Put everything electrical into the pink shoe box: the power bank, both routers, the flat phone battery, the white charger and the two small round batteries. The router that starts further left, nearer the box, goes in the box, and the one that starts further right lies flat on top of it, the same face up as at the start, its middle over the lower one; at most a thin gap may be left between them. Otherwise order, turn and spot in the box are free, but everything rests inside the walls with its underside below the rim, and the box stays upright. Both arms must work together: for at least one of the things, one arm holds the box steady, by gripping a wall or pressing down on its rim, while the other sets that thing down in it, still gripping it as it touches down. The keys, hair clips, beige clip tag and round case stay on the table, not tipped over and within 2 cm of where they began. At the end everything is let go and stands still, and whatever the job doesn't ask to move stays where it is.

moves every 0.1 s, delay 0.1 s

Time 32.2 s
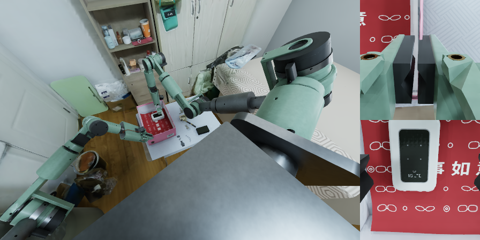C555 R465666387500600500540500409070e518618343 L456673338553582522539500408003e382613248 E462555

R550495486499502500500
R557500484
R562504482500502499500
R563505481500502499500
R563507481500502500500
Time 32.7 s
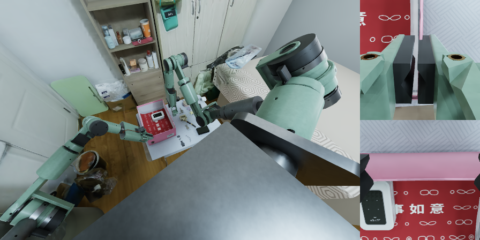C555 R494665378500600500538500407070e535630338 L456673338553582522539500408003e382613248 E462555

R563508482500503500500
R563508482
R563508482500502499500
R562509482500503499500
R559508482
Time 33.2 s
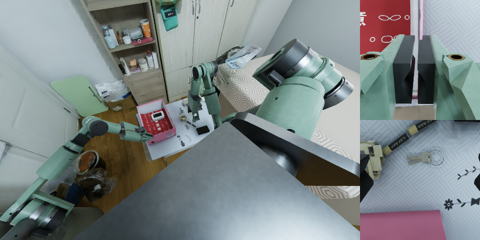C555 R526669369500600500533500406070e559639328 L456673338553582522539500408003e382613248 E462555

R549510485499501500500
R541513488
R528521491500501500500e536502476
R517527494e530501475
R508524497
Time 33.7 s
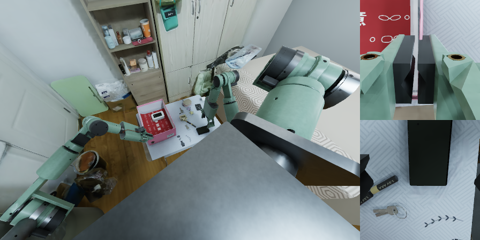C555 R544676364500600500532500405070e577641318 L456673338553582522539500408003e382613248 E462555

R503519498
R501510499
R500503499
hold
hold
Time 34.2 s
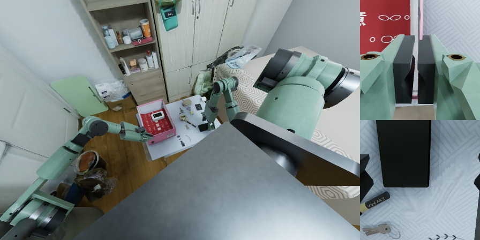C555 R546682363500600500531500405070e582641312 L456673338553582522539500408003e382613248 E462555

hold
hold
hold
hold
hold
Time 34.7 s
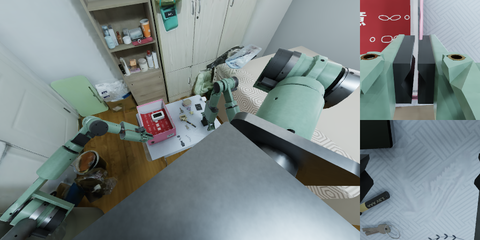C555 R546682363500600500532500405070e582641313 L456673338553582522539500408003e382613248 E462555

hold
R505500508
R509500515
R514499525500499500500
R517499530
R517499531500498500500
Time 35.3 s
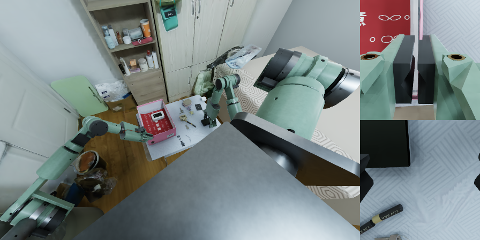C555 R550682370500600499533499406070e584640317 L456673338553582522539500408003e382613248 E462555

R516500529
R513500523
R509499517500499499500e510496515
R505499509e508497509
R502500503
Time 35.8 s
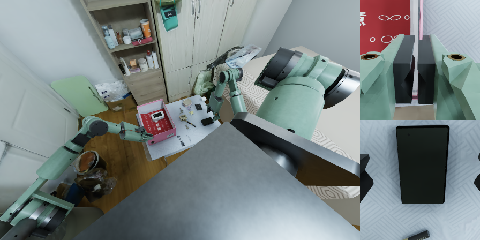C555 R557682383501600500536499407070e588639327 L456673338553582522539500408003e382613248 E462555

hold
hold
R494505496
R487509492
R488517493500500501500
R491523495
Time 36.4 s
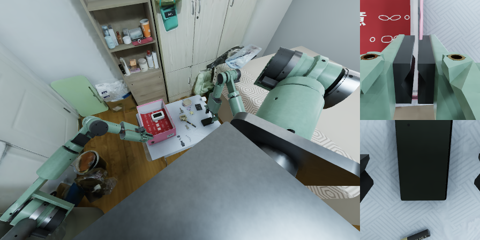C555 R554685381501600500536499407070e588639325 L456673338553582522539500408003e382613248 E462555

R496523496
R499520498
R500515500
R500510499
R500505500
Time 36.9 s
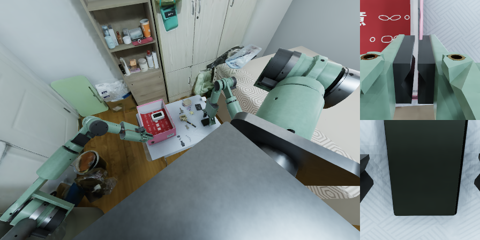C555 R552695380500600500536500407070e587640320 L456673338553582522539500408003e382613248 E462555

hold
hold
hold
R500500500501500500495
R501500499501500500495
R501500499500500500495
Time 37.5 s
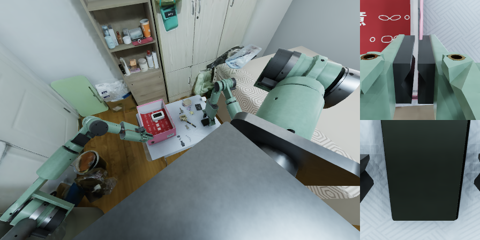C555 R552696380500600500536500407066e588640319 L456673338553582522539500408003e382613248 E462555

R500500500500500500492
R500500500500500500492
R500500500500500500492
R500500500500500500492
R500501499500500500492
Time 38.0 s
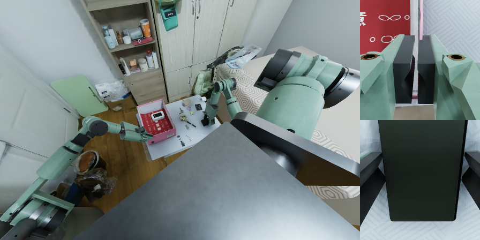C555 R552696380500600500536500407054e588640319 L456673338553582522539500408003e382613248 E462555

R500500500500500500492
R500500500500500500492
R500500500500500500495
R500494500500500500495
R500487500500500500506
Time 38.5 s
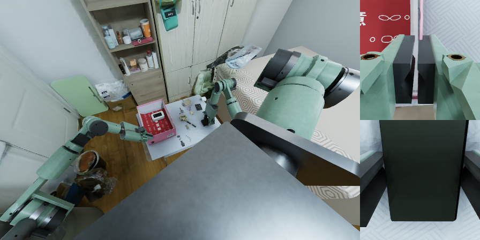C555 R552695379500600500536499407050e587640320 L456673338553582522539500408003e382613248 E462555

R498478500
R497473500
R487469499
R478466497
R463471495
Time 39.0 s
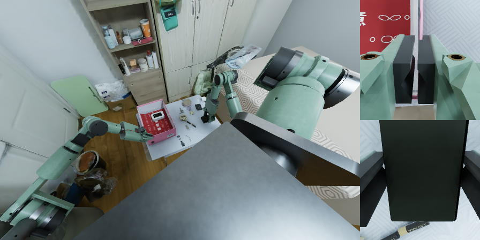C555 R547680378500600499536499407050e580639327 L456673338553582522539500408003e382613248 E462555

R452477494
R443479493
R442480492
R439481491500498500500
R438483491
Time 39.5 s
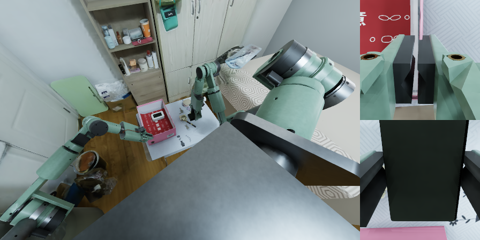C555 R522670375500600500536500407050e560638334 L456673338553582522539500408003e382613248 E462555

R437486491
R437488490
R436492490
R437495490500499501500
R438497490
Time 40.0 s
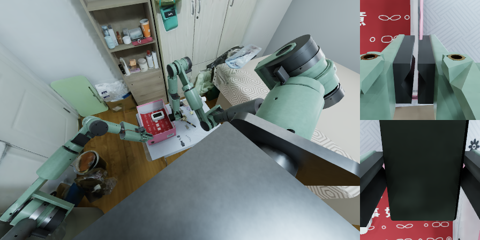C555 R489665370501600499537499407050e534631335 L456673338553582522539500408003e382613248 E462555

R438498490500498500500
R441500490
R445501491
R457511493e482486504
R464518494e490491506
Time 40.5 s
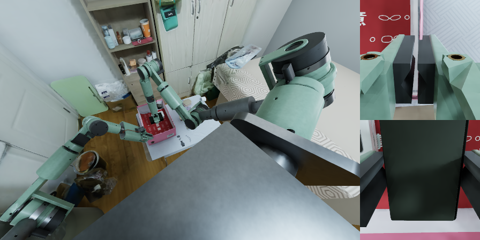C555 R456666365500600499538500408050e515621332 L456673338553582522539500408003e382613248 E462555

R479525497
R489527497
R495522499
R499517499e507504506
R499509500e506503508
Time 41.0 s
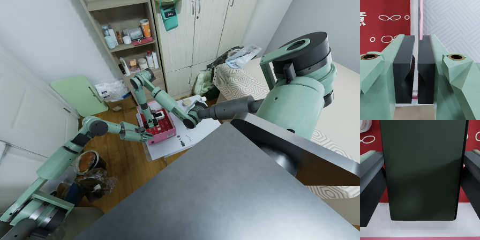C555 R450678364500600500539499408050e514620332 L456673338553582522539500408003e382613248 E462555

R500503502
hold
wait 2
R500506499500500500508
R500512498
R500516498
